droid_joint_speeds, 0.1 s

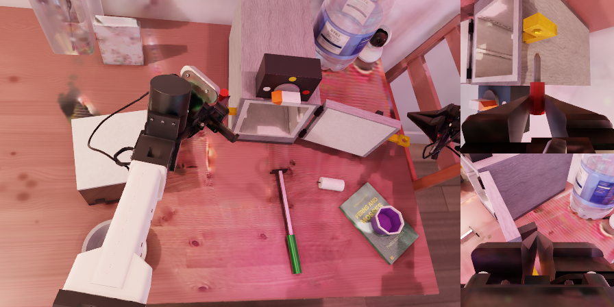R joints -17 111 97 -37 -48 -44, 499 -310 213, 59 60 -53, 71 -70 0, 0. L joints -13 111 90 -7 28 14, 529 99 226, 65 -63 -43, 70 72 -1, 17. Camera 147 201 847, 38 -16 -91, -6 -99 15

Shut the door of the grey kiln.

[0.04, 0.03, 0.01, 0.03, 0.03, 0.07, 1.00, 0.00, 0.00, 0.00, 0.00, 0.00, 0.00, 1.00]
